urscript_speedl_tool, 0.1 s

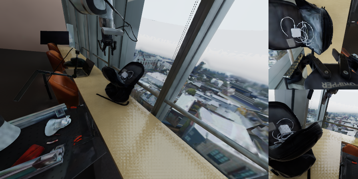R -194 102 682, 7 98 18, -76 17 -63, 60. Camera 522, 11 49 87, 98 -21 0

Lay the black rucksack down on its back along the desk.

speedl(in_tool([0.013, -0.008, 0.124, -0.01, -0.31, -0.02]), a=5)
rq_move(82)
